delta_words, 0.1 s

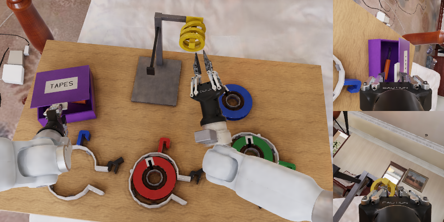R 92 731 526, -16 -28 95, 87 -50 0, 22. L -306 864 425, -14 65 74, -14 -76 64, 36. Camera 1072, 0 90 44, 100 0 0

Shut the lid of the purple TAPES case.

R right 0 tipaway 0 open 1 L left 1 down 23 near 10 tipaway 1 cw 1 tipleft 1 close 1
